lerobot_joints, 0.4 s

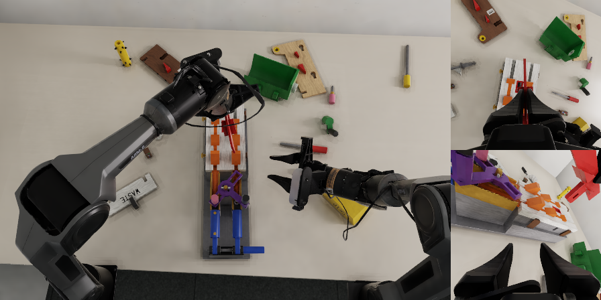R joints 10 104 -25 -64 -57 -23, 271 -82 76, 35 81 -47, 85 -6 52, 38. L joints -42 107 -93 9 61 -58, 364 40 186, 34 -10 -93, 25 -95 19, 4. Camera -3 12 840, 38 3 -93, 5 -100 -1
{"right_j1.pos": 10.1, "right_j2.pos": 103.9, "right_j3.pos": -25.4, "right_j4.pos": -64.1, "right_j5.pos": -56.7, "right_j6.pos": -22.6, "right_grip.pos": 40, "left_j1.pos": -41.8, "left_j2.pos": 107.1, "left_j3.pos": -92.7, "left_j4.pos": 8.7, "left_j5.pos": 61.1, "left_j6.pos": -57.8, "left_grip.pos": 4}

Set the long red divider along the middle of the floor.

{"right_j1.pos": 10.1, "right_j2.pos": 103.9, "right_j3.pos": -25.4, "right_j4.pos": -64.1, "right_j5.pos": -56.8, "right_j6.pos": -22.6, "right_grip.pos": 41, "left_j1.pos": -47.7, "left_j2.pos": 107.9, "left_j3.pos": -89.7, "left_j4.pos": 25.3, "left_j5.pos": 58.2, "left_j6.pos": -58.8, "left_grip.pos": 0}
